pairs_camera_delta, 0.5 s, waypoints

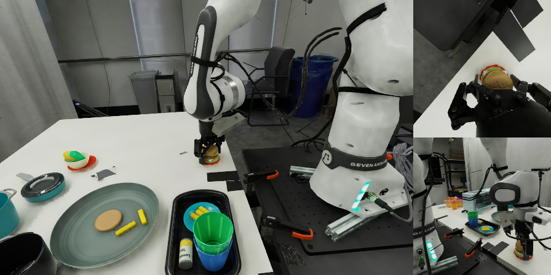R 14 79 772, 3 88 47, -66 37 -65, 88. Camera 449, -4 -88 -48

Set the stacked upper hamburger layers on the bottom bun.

position x=-1 y=+1 z=+3 rotation rx=+0.2 ry=-0.2 rz=+0.0 grip=-1
